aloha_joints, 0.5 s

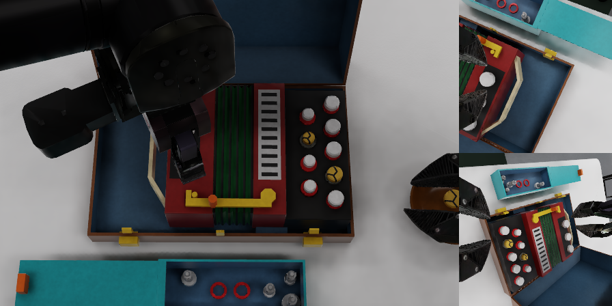R joints -75 -83 97 -120 -51 14 31, 383 -188 153, 22 70 -69, 96 -29 0, 29. L joints -99 17 -107 -83 -84 -76 -1, 444 75 118, 1 0 -100, 90 43 1, 34. Camera 159 0 861, 36 2 -93, 3 -100 -1
[-1.736, 0.296, -1.860, -1.457, -1.472, -1.327, -0.026, 0.36, -1.304, -1.455, 1.692, -2.097, -0.896, 0.248, 0.535, 0.31]

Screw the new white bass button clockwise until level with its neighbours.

[-1.681, 0.326, -1.878, -1.253, -0.698, -1.198, -0.744, 0.38, -1.304, -1.455, 1.692, -2.097, -0.896, 0.248, 0.535, 0.32]
